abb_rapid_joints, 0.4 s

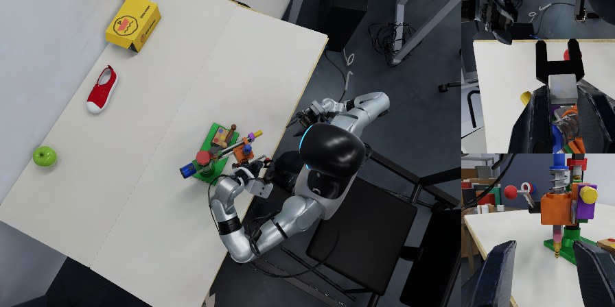R joints 26 -61 25 -12 56 -58 54, 125 -123 134, 42 88 21, 90 -43 -2, 35. L joints -60 73 -29 -17 -35 -47 -80, 167 62 219, -26 -70 -66, -3 69 -72, 16. Camera 156 274 1159, 11 -21 -97, -88 -47 0
T_ROB_R: MoveAbsJ [25.8,-61.2,24.8,-11.8,56.2,-57.8,53.7], vmax, fine, tool0;
T_ROB_R: g_MoveTo 35.5;
T_ROB_L: MoveAbsJ [-59.9,73.4,-29.4,-17.1,-35.1,-46.5,-80.1], vmax, fine, tool0;
T_ROB_L: g_MoveTo 15.6;

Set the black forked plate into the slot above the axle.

T_ROB_R: g_MoveTo 36.8;
T_ROB_L: MoveAbsJ [-70.8,73.2,-34.9,-20.6,-23.6,-50.5,-80.3], vmax, fine, tool0;
T_ROB_L: g_MoveTo 0.0;
